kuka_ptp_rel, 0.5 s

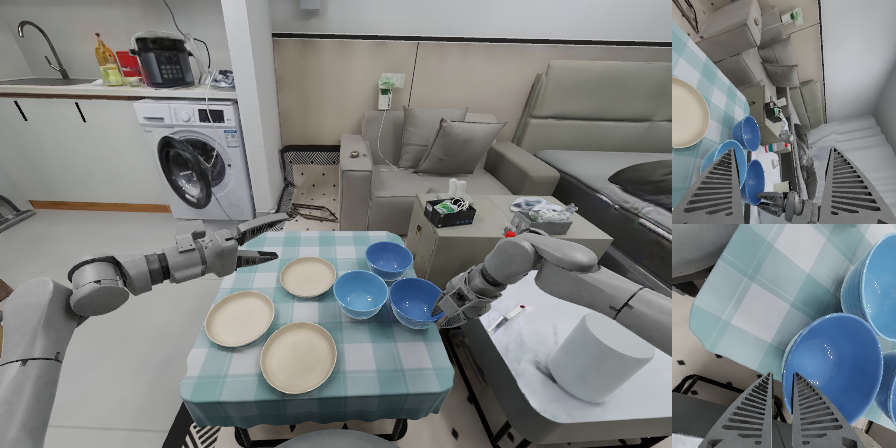R joints -25 -62 -37 -100 -27 6 68, 535 -284 81, 27 17 -95, 81 50 32, 25. L joints 46 24 -21 -96 -120 71 24, 577 151 325, 63 -76 -17, -8 -29 95, 119. Base. Camera 44 21 713, 84 -1 -55, 0 -100 2

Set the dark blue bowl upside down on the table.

R: PTP_REL {A1 0.35, A2 0.53, A3 -0.37, A4 0.68, A5 -0.21, A6 0.23, A7 -0.27}
R: GRIP(0.0)
L: GRIP(119.5)
